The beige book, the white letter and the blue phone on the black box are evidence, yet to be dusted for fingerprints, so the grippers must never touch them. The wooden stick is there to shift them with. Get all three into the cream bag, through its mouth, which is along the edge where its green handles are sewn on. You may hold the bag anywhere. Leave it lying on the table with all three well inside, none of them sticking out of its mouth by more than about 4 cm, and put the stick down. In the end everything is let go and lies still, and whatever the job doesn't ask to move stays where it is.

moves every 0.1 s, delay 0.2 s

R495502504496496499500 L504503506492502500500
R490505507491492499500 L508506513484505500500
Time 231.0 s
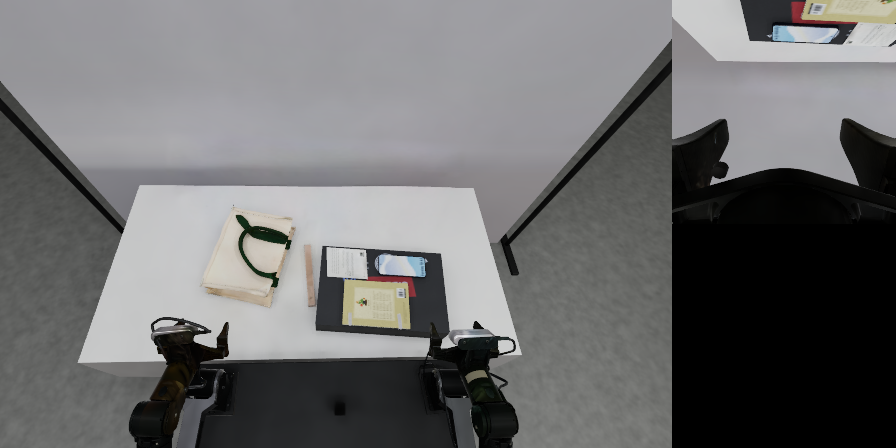C558 R578706309499547588400500499100 L429708310505550586400498507100

R485508511486488498500 L514509522474508500495
R482507513485485497500 L520510529468509500495
R479508515483484495493 L527513539464508500493
R478508516481483495493 L532516548463507501495
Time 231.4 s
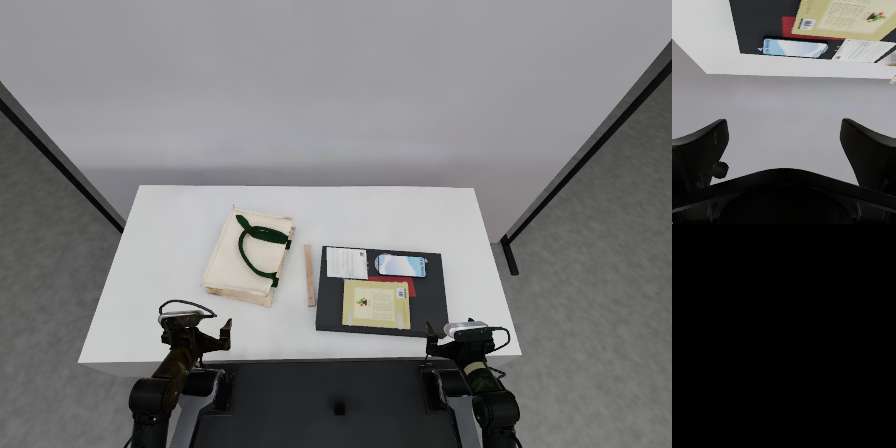C558 R576708311494555584400500493100 L431711313507564577401498511098

R474510519480482493493 L537519556467504501491
R471512521479482492500 L536520561471502502493
R468514524479483491494 L539521563478500501491
R468513529481485490495 L541521564483499500494
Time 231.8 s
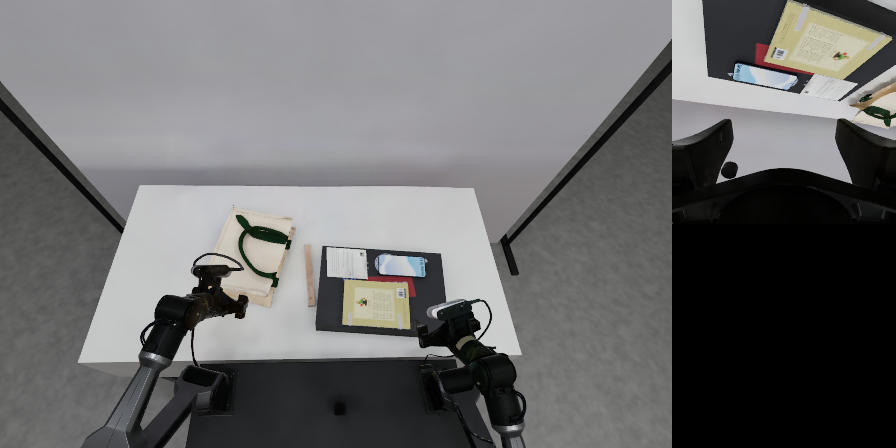C558 R567713316481575563405501469091 L441717330511592537402504519087

R465513532482485490493 L542522563488497499491
R462515533483484491495 L542521563492496498494
R459516533486484492493 L541521563495494497491
R458517534488485493494 L542521563497494497494
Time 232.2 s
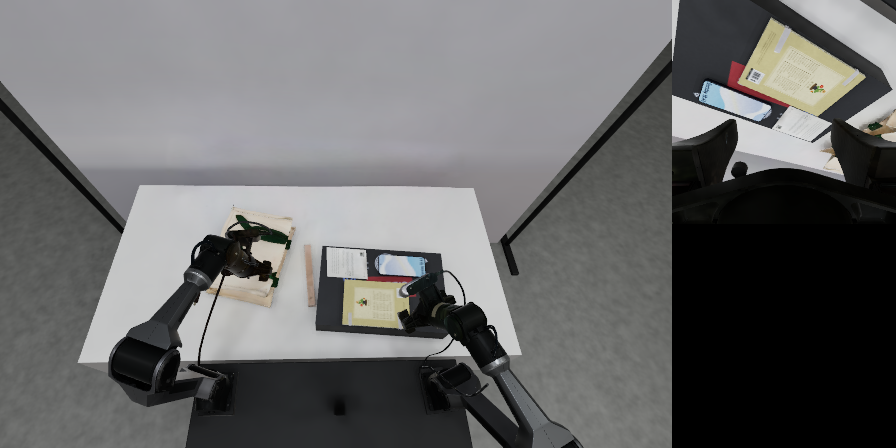C558 R556719324482591539412503453082 L452725352509598517402506517075

R457517534491486495492 L542520564499493496491
R457517534492487496495 L542520563501493495494
R456516534494488497493 L542520562503493494491
R456517534496489497494 L542520562504493493493
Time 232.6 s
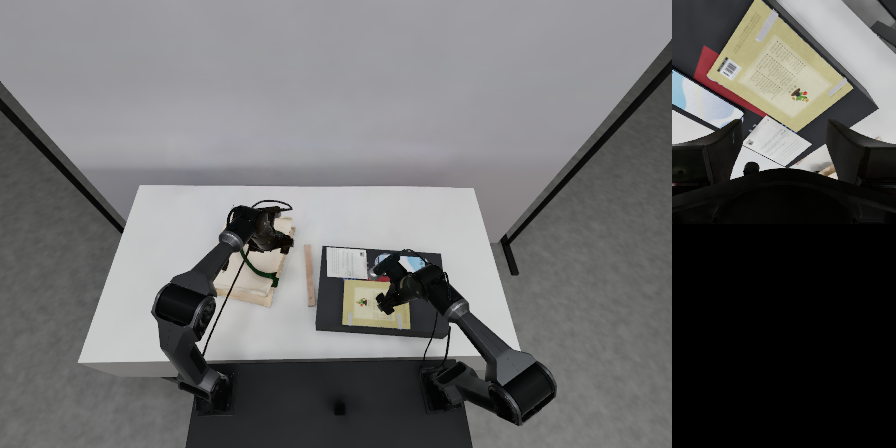C558 R543726334486597520421502439072 L464733374510598515401509510064

R459517532497490498493 L542526560504492493491
R461516531499491499495 L540533557503492493494
R464514528500492500494 L532545542500492495492
R467512526501493501500 L524554529496492497494
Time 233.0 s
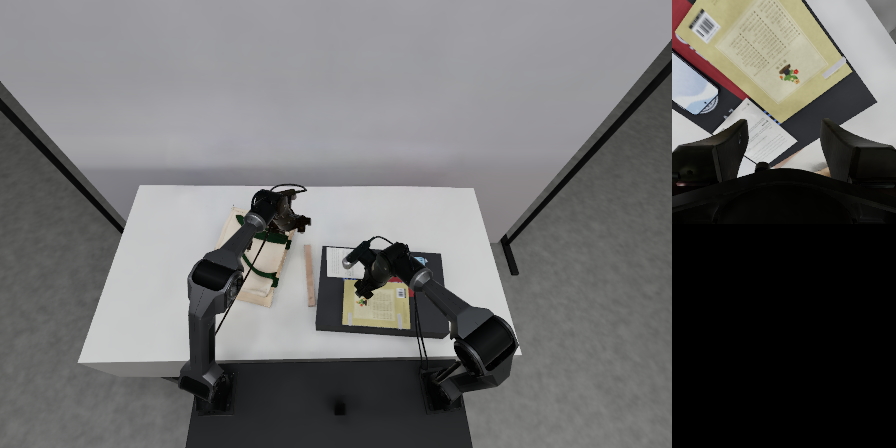C558 R530732344488599512429500430063 L476741396514597521401514503052

R472510522501494501500 L517550517495494498494
R475508519501494501500 L513543511495495498500
R483505512501496501500 L509524504497497498500
R491502507 L507509501499498498500
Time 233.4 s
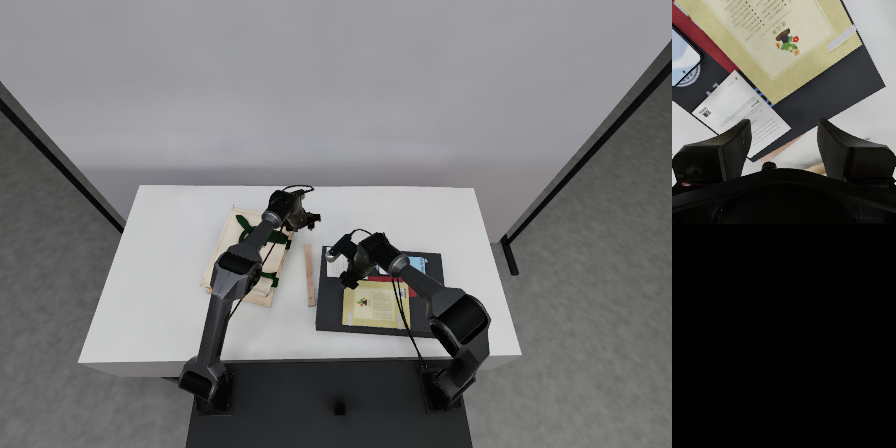C558 R521736351488599511433500425058 L481757406515597520401516495044

R495500503 L505500500
R496499503 L505498500
R496499502 L505498500
R496499502 L505498500
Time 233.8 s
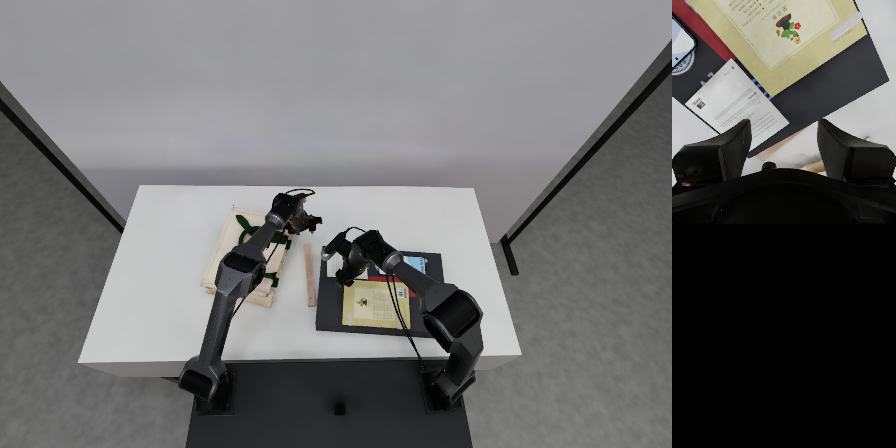C558 R518738354488599511435500424058 L482763407515597517402516493043

R497499502 L504498499
R498500501 L504498499
L503499500
L502499500
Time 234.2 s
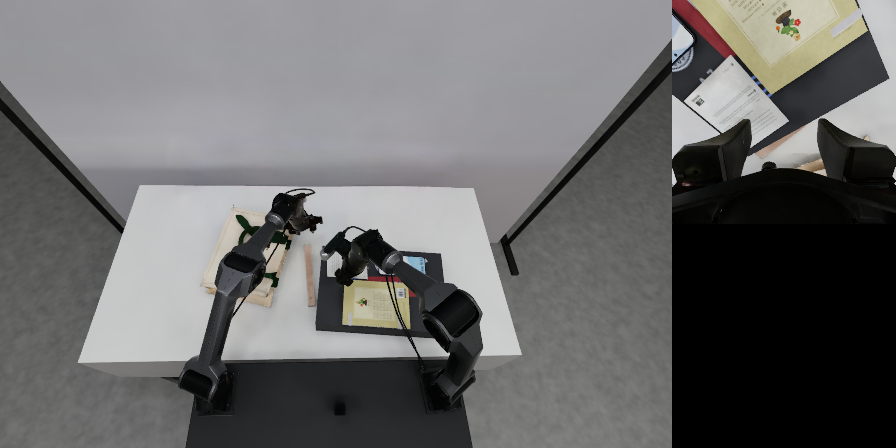C558 R517737354487599511436500423058 L483763407516597518402517492043

hold
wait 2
L500509496497500502500
L500519492495500504500
L499534486491501506500
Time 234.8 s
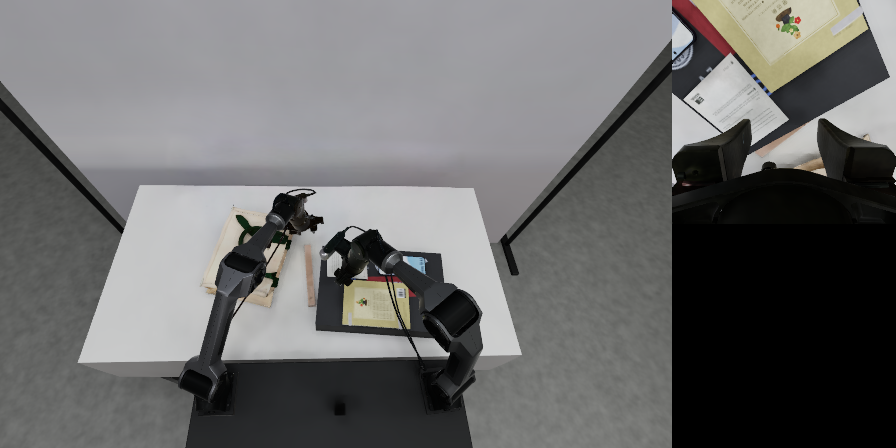C558 R517737354487598511436500423058 L484763407516597518402518492043

L497546481488501508500
L495546483489501508500
L495541487492501507500
L495534493496501505500
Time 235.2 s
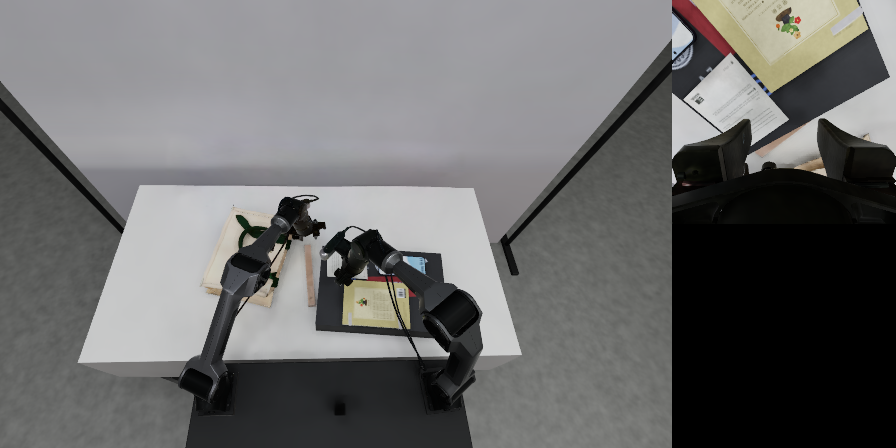C558 R517737354487598511436500423058 L485772404513599510401514491043

L496531496498500503500
L496521499
L496514499
L495511498498501502460
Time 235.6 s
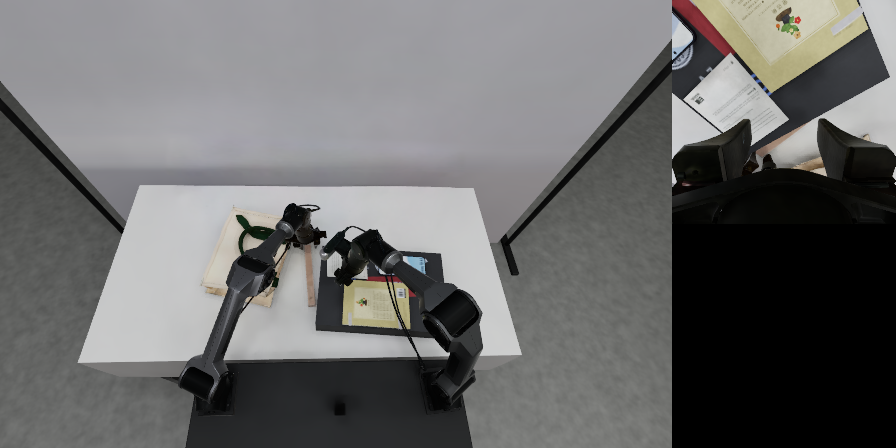C558 R517737354487598511436500423058 L485781402510599506401510491043

L494512497498501502460
L494512496498501503474
L493511496498500503477
L494511496498500502477
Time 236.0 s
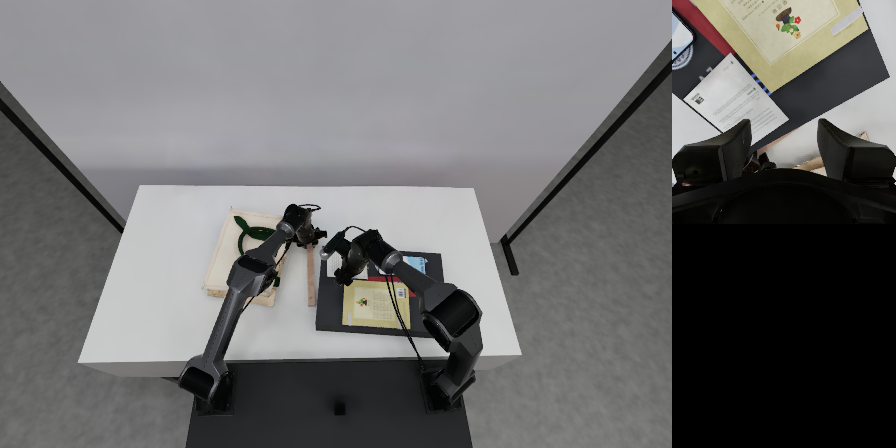C558 R517737354487598511436500423058 L486782402510599507401511490024

L494510496498501502477
L494510496
L494509496
L490500496
L486490495
L484473494
L483456496
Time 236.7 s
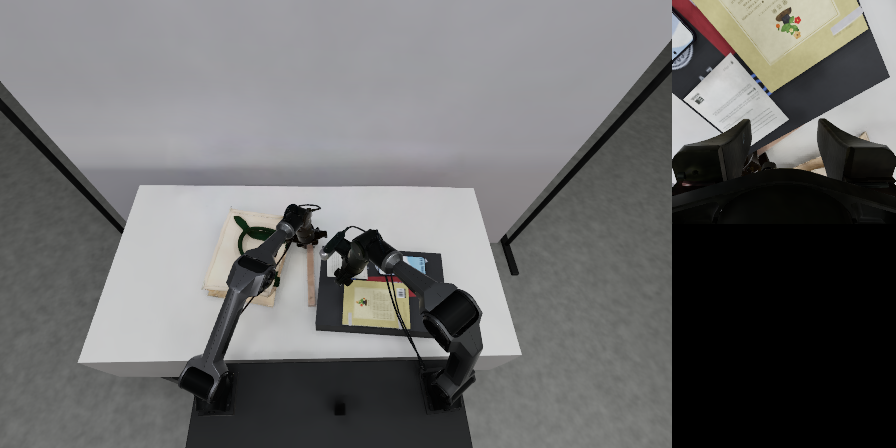C558 R517737354487598511436500423058 L486782402510599507401511491024

L486437494501500500490
L492421493505499497490
L495418489508493495490
L496422484508486495490
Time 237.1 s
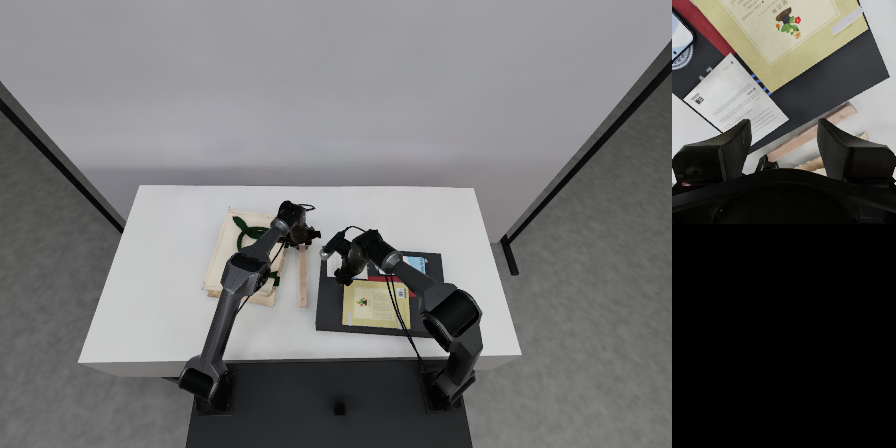C558 R517737354487598511436500423058 L479774398506600503401506491024

L499443485506476496490
L503461489504469496490
L506472491502465496490
L506476491501463496490
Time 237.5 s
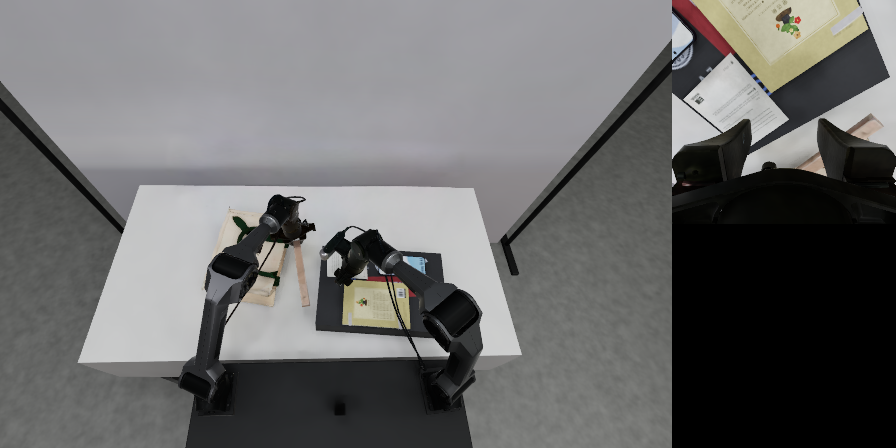C558 R517737354487598511436500423058 L475757393506600507404507474024

L505476492501465497490
L505475492501468497490
L505476493501474497490
L505476493501479497490
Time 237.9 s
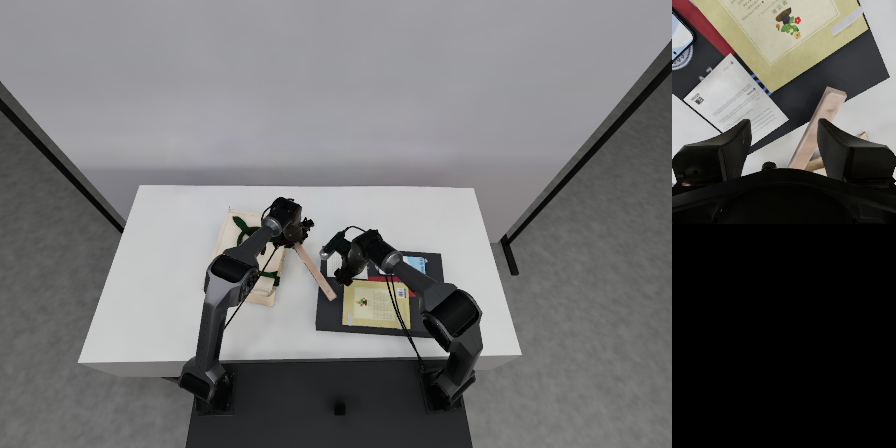C558 R517737354487598511436500423058 L475756389502600508421507439024

L505477496502488497490
L505479498502494497490
L505479499503498498490
L505479500503499498490
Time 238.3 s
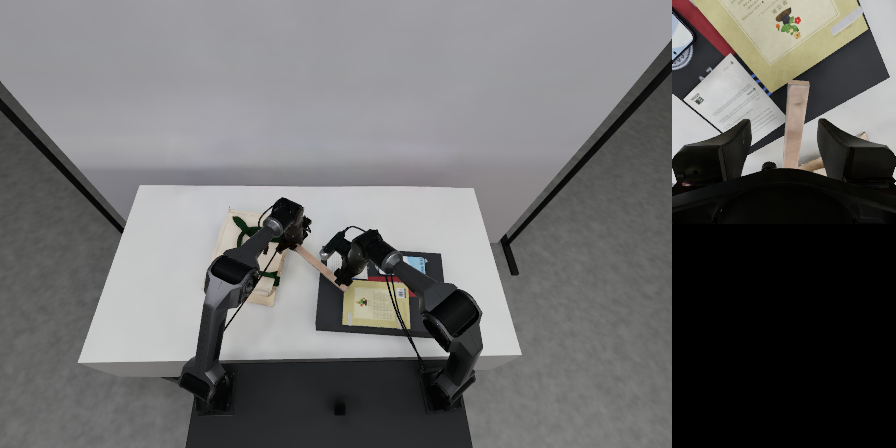C558 R517737354487598511436500423058 L475755388500600507435505424024

L506480500503499497490
L506479500503499497490
L506483500502499497490
L504490500
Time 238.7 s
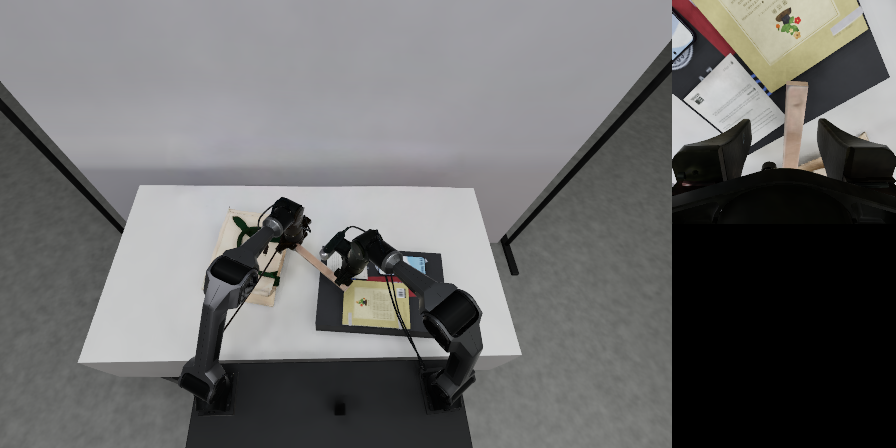C558 R517737354487598511436500423058 L475753388500600508436506424024

L503495500
L503497501
L502498502
L501498501
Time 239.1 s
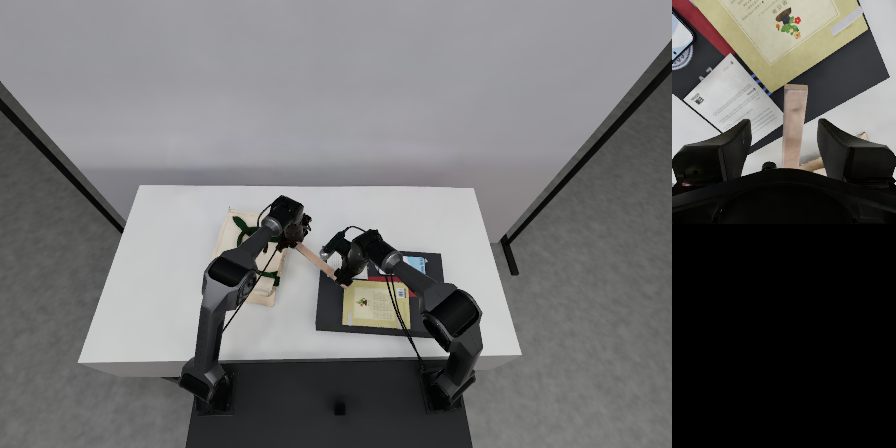C558 R517737354487598511436500423058 L476750387501600509436508423024

hold
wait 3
R499509501
R498519503
R496529504
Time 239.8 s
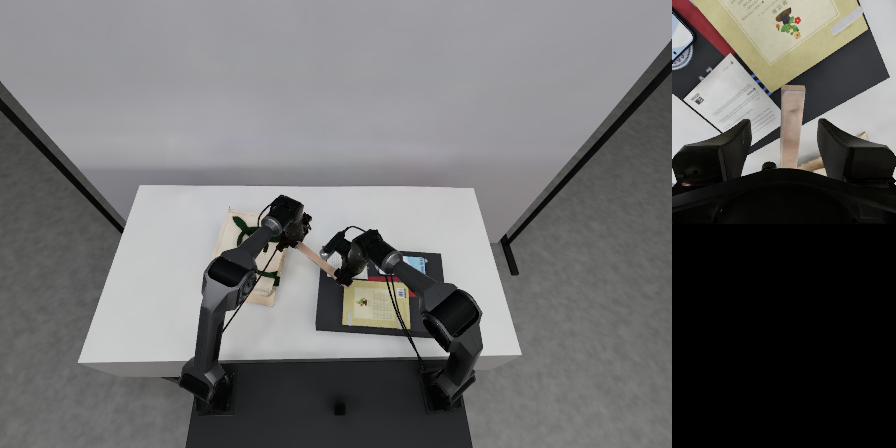C558 R517737354487598511436500423058 L476749388502600509436508423024

R495534505
R495533504
R495530504
R496518503501499500460
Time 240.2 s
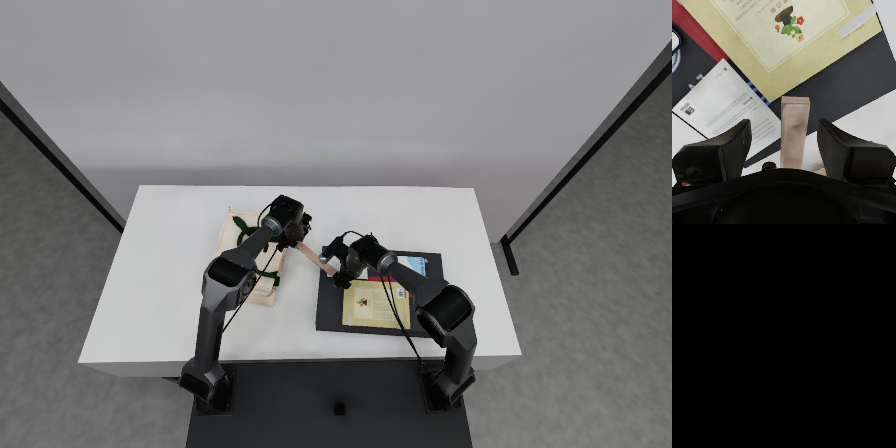C558 R516745355487599511436500423058 L476749388502600509436508423024

R498508503501499500460
R499501502501500500460
R500499503501500500476
R500499503501500500477
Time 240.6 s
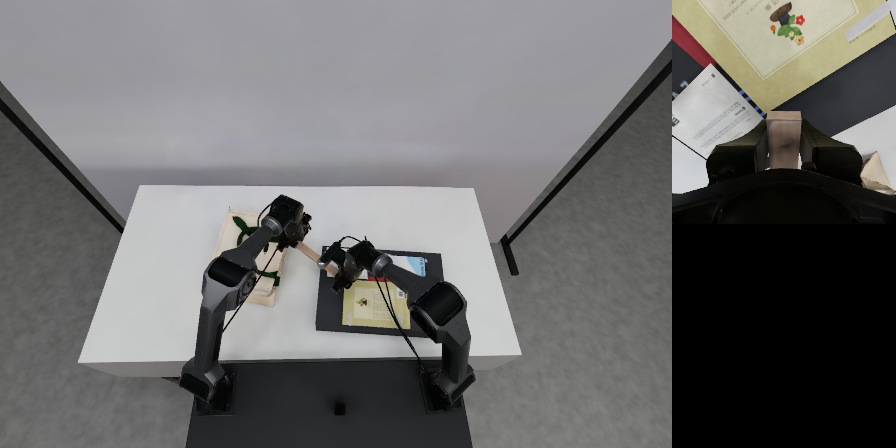C558 R515753355487599510436500423024 L476749388502600509438509422024

R500499503501500500477
R500499503
R500499503
R500499503 L500501500500502501527
R500499503 L500501500500501501527
R500499502 L500501500500500500521
R500498502
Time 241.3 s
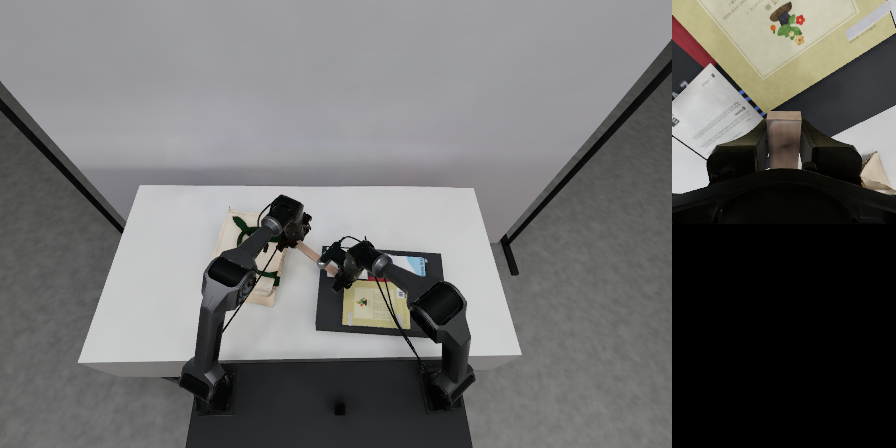C558 R515753355487599511436500423024 L476749388502600509436508424038

R500498501
R500498501
hold
L500490499502499499500
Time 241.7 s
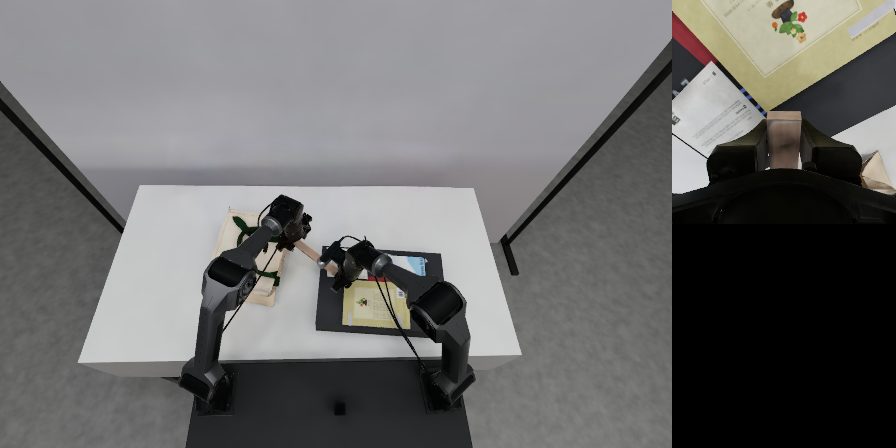C558 R515753356487599511436500423024 L476749387502600509435508424049

L499479498504500499500
L483478496505504500500
L466483494505508503500
L446498494508514504500
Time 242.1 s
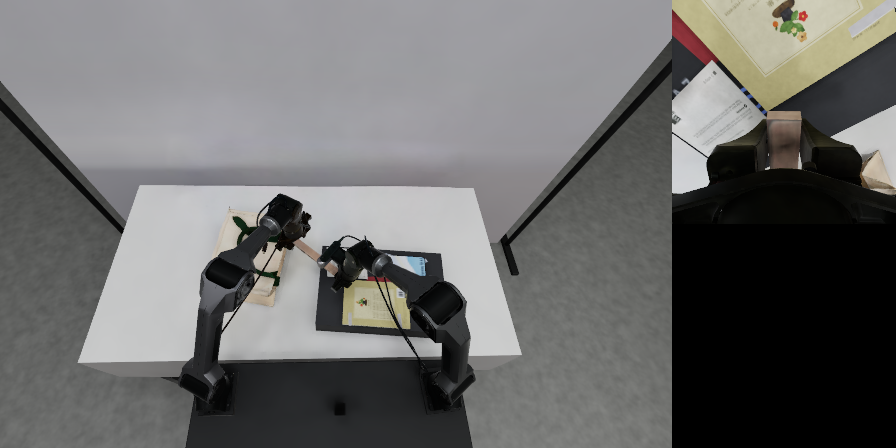C558 R514753356487599511436501423024 L476745387503599511436510424049

L431509498512517504500
L425514500515518504500
L425514501516519504500
L426513501517520504500
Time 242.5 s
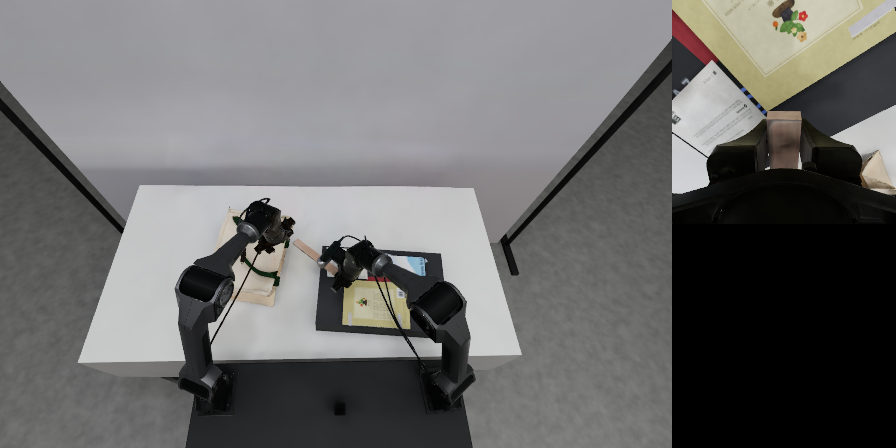C558 R514753356487599511436501423024 L460744383503598518426514434049

L427512501517521504500
L441520506514517503500
L454528511512514503500
L476531515508508502500
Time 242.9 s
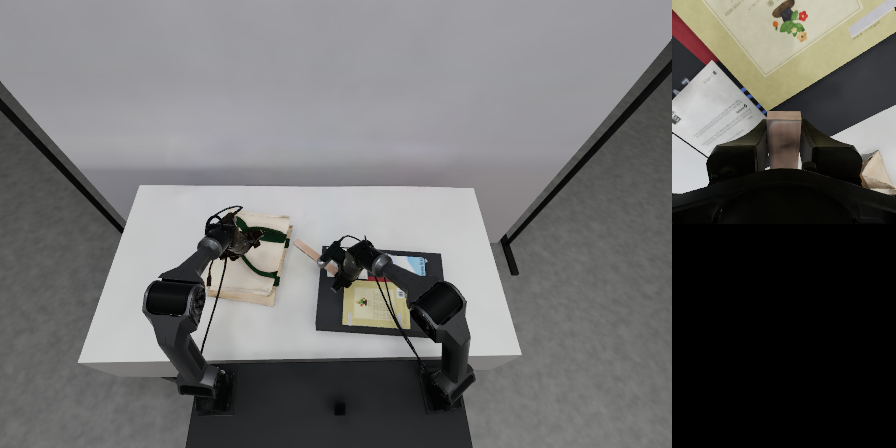C558 R514753356487599511436501423024 L435749381505594533414521454049

L490534515504505501500
L497525509
L498514505
L497506503
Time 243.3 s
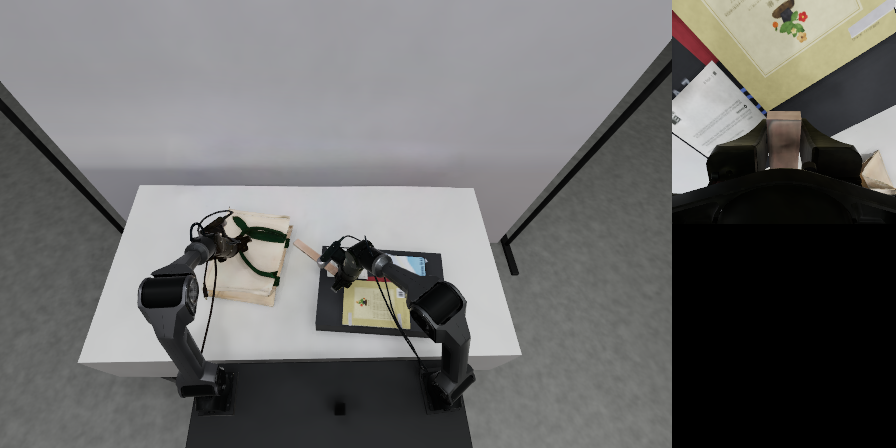C558 R515753356487599511436500423024 L427758385508591540410523464050

L496505503
L496505502
L496505502
L497503502
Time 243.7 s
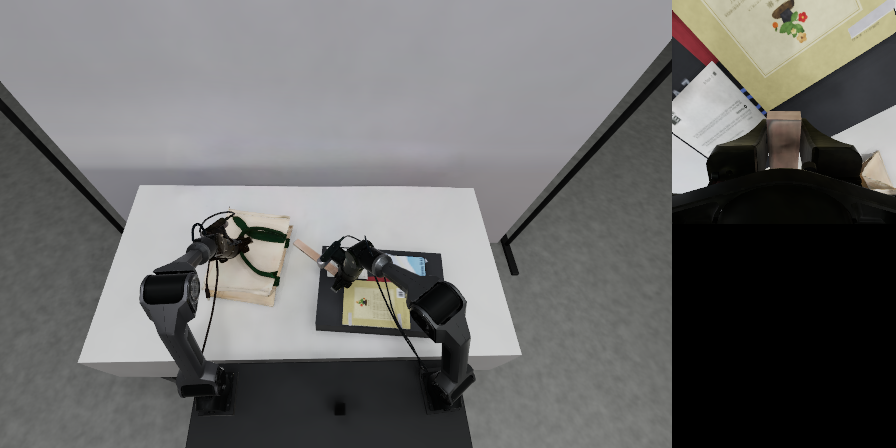C558 R515753356487599511436500423024 L428759385508591540409523465050

L498502501
hold
hold
hold
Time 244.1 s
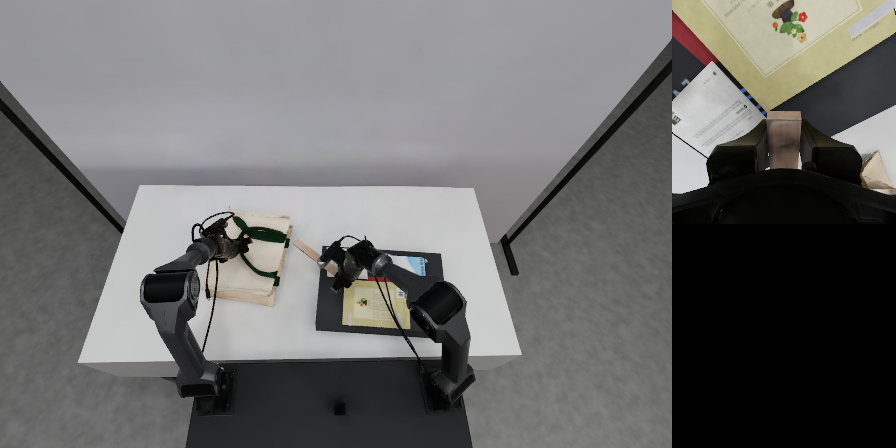C558 R515753356487599511436500423024 L427760386508591540409523465050

hold
R509500495500503500490 L501510504
R517501491499505500490 L502520508500499500500
R531502484498509499490 L503527511
R540503480498513499490 L503528512
R546503477497515499490 L503518509501499500460
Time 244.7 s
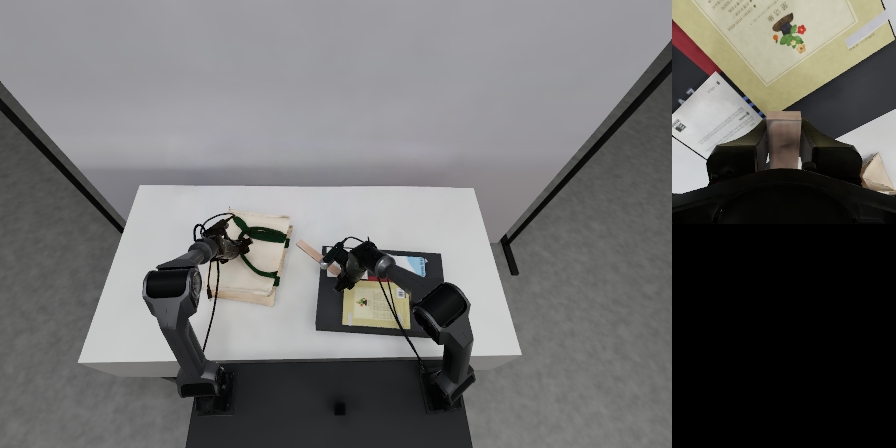C558 R518753354488599510434500425024 L427764387507591540410523464050

R548503476497516499490 L503507505501500500460
R548502477498516499490 L504503500500500500466
R547502477498517499490 L505503498499501500485
R546503479498517499490 L504502498499501500489
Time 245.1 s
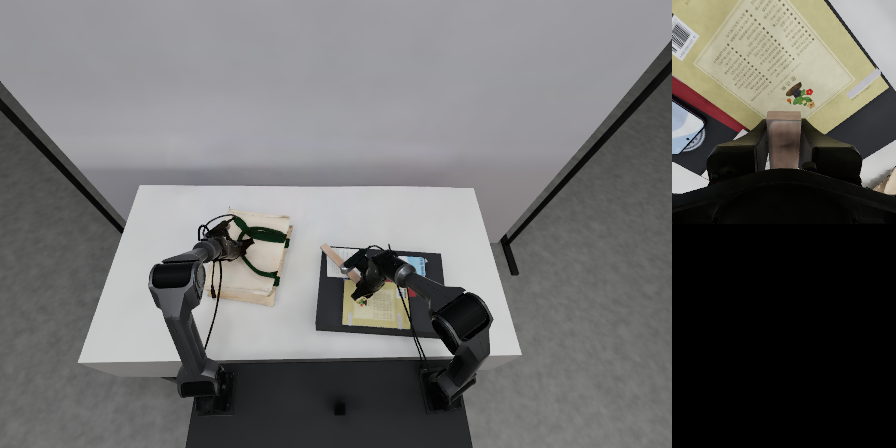C558 R533753346492599508423499437024 L426770390506591541410523463014

R546503479498517499490 L504502498499501500489
R546503480498516499490 L507492496499501500489
R545503481497516499490 L510481495
R545503482497516499490 L514463492
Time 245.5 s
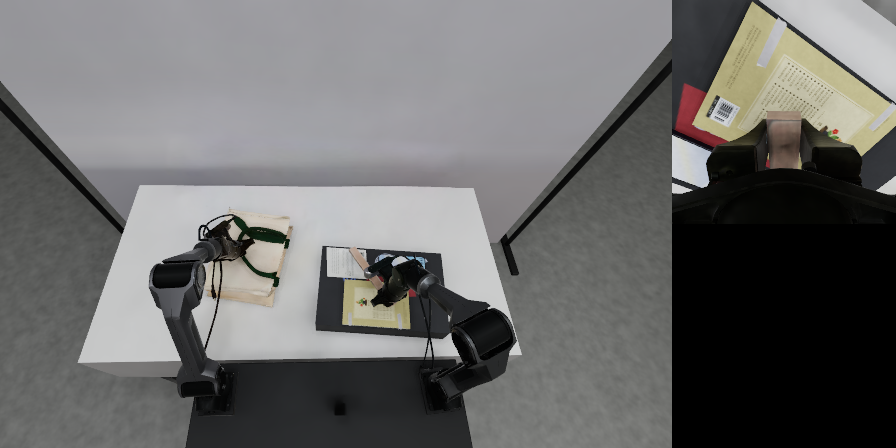C558 R547752340495600506413498451024 L426770390506591541410523463012

R545503482496516498490 L516448490
R545503481496516498490 L521441487
R544503481495515498490 L525440484500501501490
R544503481495515498490 L530447479500501502490
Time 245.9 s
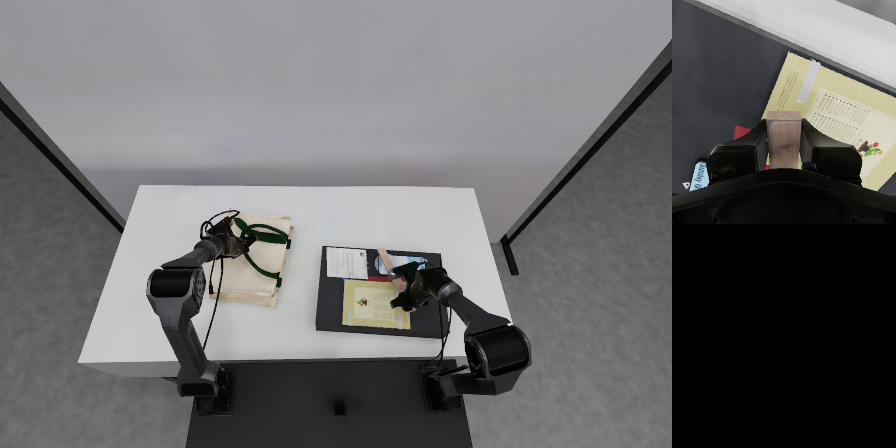C558 R564752335497600506404499471024 L432759388507591541410523463012

R543503482494515498490 L533454475500502503490
R541504483495514499490 L537463471500502504490
R539504485495513499490 L539469469501502504490
R532504487495510499490 L539472467501502505490
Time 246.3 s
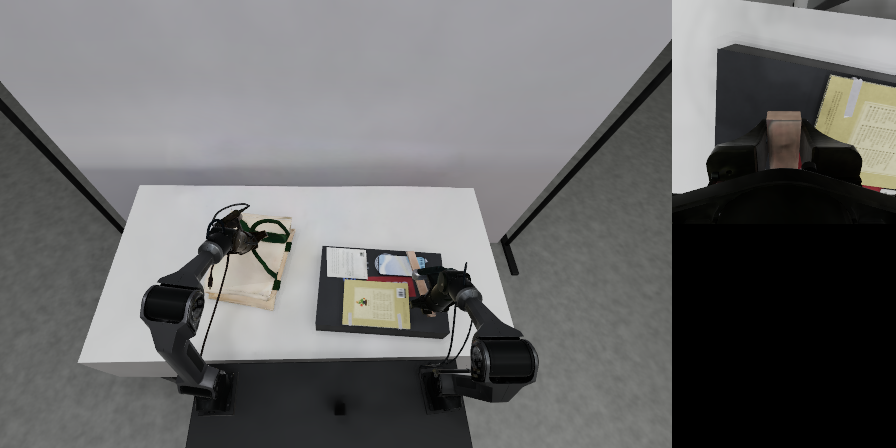C558 R577751332499600503401500488024 L441745383506591541409522466012

R525503489495508499490 L539473466501502505490
R514503492497504500490 L535477472501501504490
R506503495 L531480477
R501503497 L527484486
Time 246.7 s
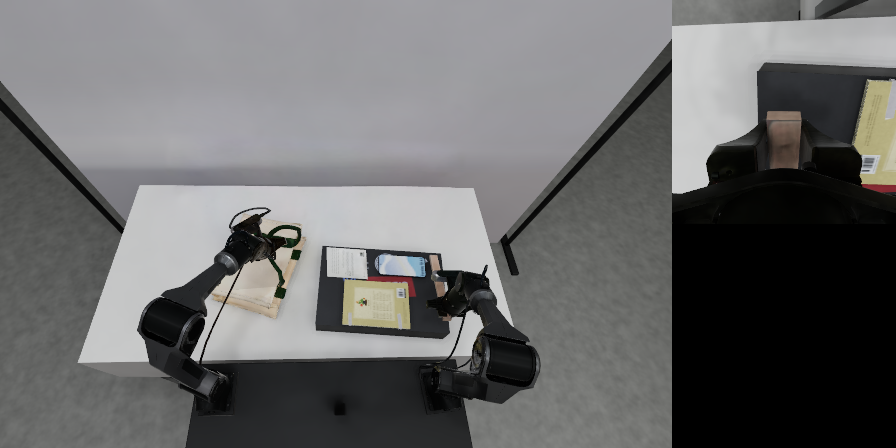C558 R589751329501600500400501503024 L458735373503591541406516471012

R499503498 L526485491502499501490
R499503498 L525488495
R499503498 L525492496
R499503498 L525496498
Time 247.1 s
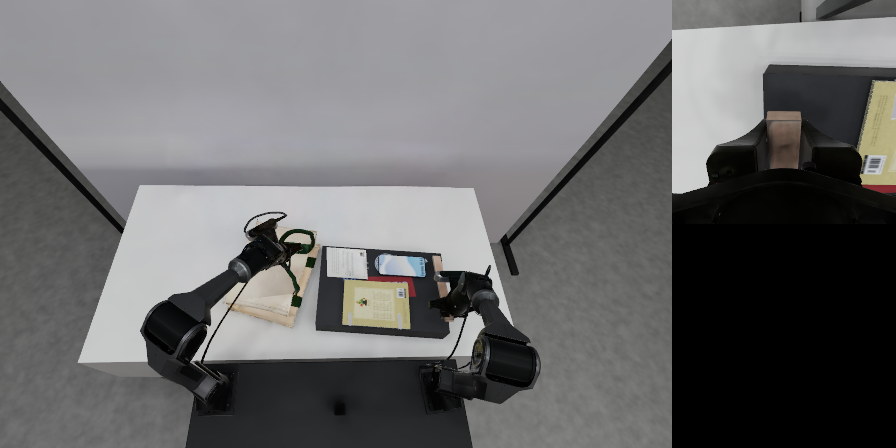C558 R590751329501600499400501504024 L468731368502591541405515472012

R499502498 L524496498
R499501498 L515496499
R499501499 L506496500
L500496501
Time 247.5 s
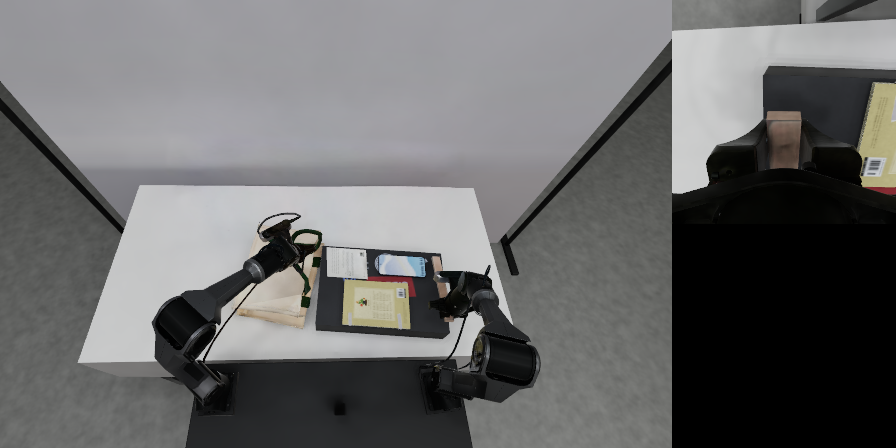C558 R590752329501600499400501503024 L477731367501591542405514472012

L499496502
L499497501
L500498501
hold
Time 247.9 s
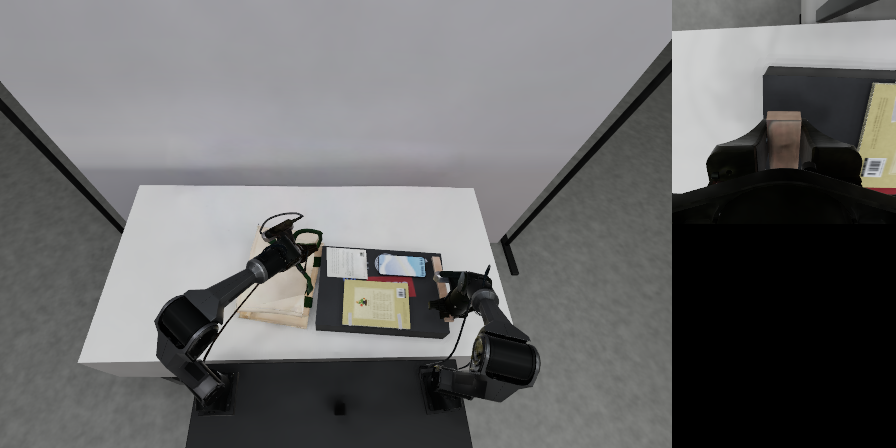C558 R590752329501600498400501503024 L478730367501591542405514471012

hold
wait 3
R500508500
R500516500
R492518501498500500490
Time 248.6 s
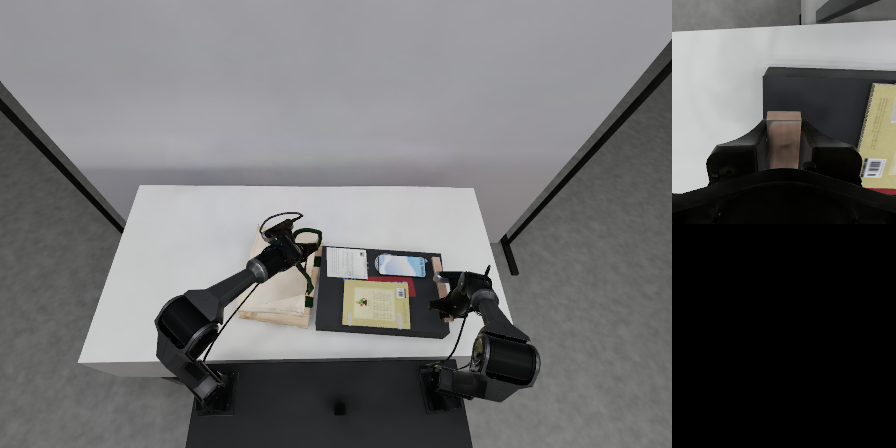C558 R590752328500600498400501503024 L478730367500591542405514471012

R484515504497500499490
R472509506
R464505504
R459503500498500501490
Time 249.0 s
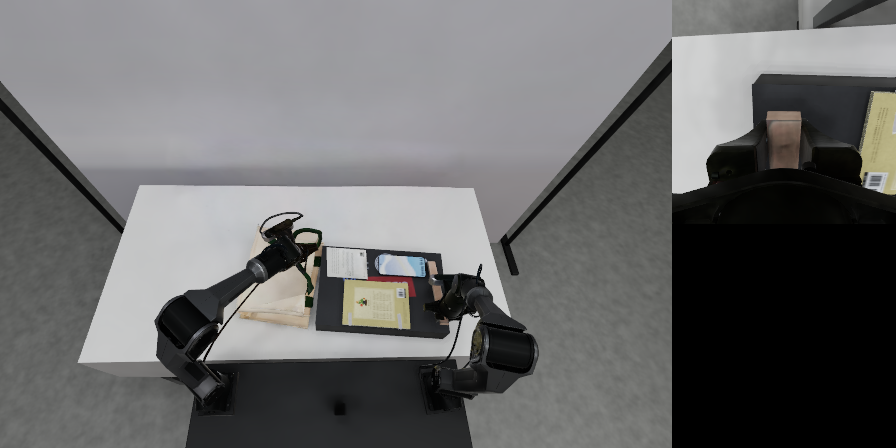C558 R587757328501600495400501504024 L478730367500591542405514471012

R457502499
R455501499
R454501499
R452501499
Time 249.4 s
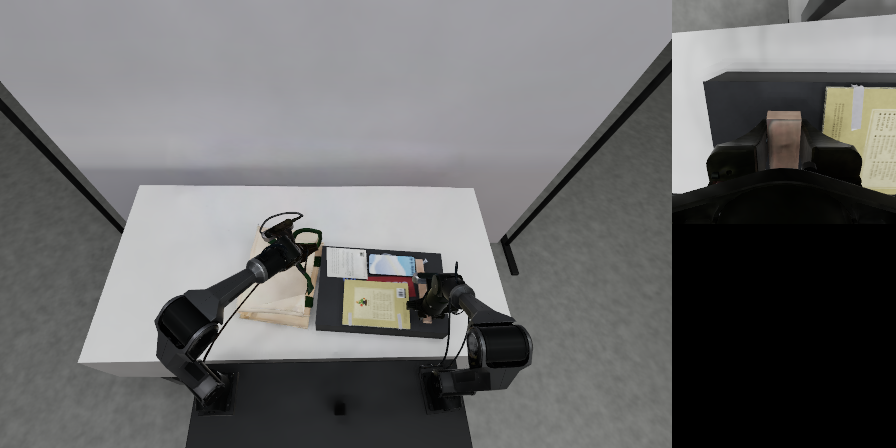C558 R574758329501600495400501506024 L478730367500591542405514471012

R451501500
R450500500
R450500500
R450499499
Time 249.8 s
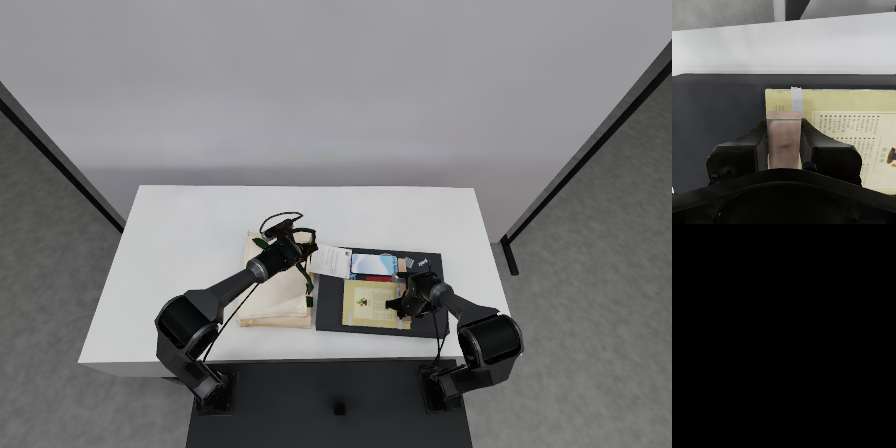C558 R559758330501600495400501506024 L478730367500591542405514471012

R450499499
R449499500498497501490
R447499500498496502490
R446499500499495502490
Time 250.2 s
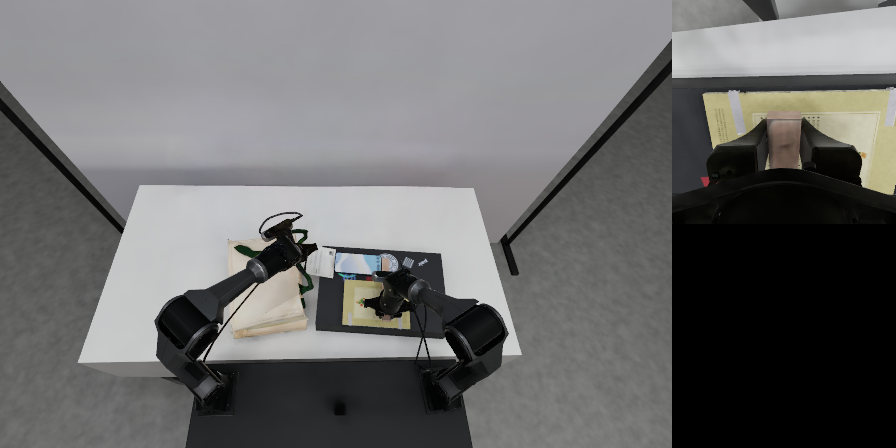C558 R544758330502600494400502509024 L478730367500591542406514470012

R446499498499495502490
R449499498498497501490
R450499498
R457499498498495500490
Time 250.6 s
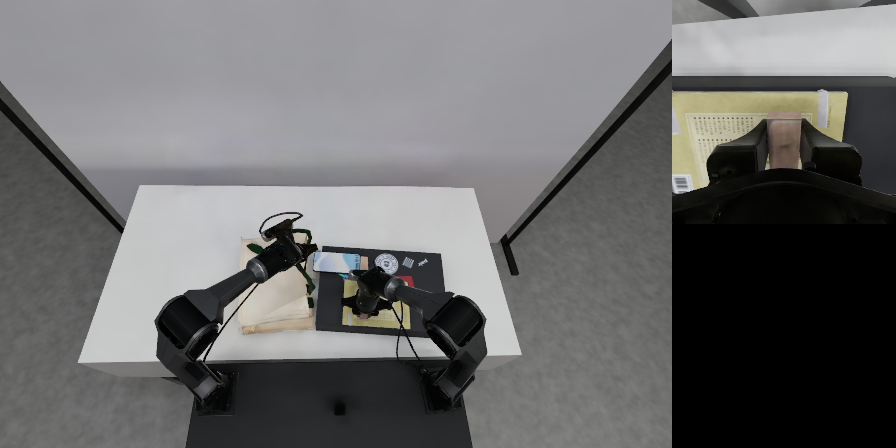C558 R527758331500600494400501507024 L478730367500591542405513471012

R464499497498492500490
R491500498498482500490
R515500499499472500490
R532501506499462499490
